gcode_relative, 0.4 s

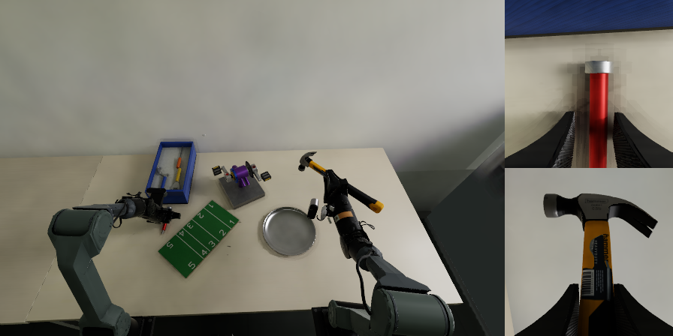R 359 -308 282, 100 8 1, -1 0 100, 25. L 384 272 16, 33 -3 -94, -10 -100 -1, 28. Camera -111 -55 895, 64 -2 -77, -4 -100 0

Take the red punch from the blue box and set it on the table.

T1 G91 G1 X0.0 Y0.0 Z0.0 A0.0 B0.0 C0.0 S0.0
T2 G91 G1 X1.8 Y0.7 Z-2.2 A0.4 B2.5 C0.0 S28.5
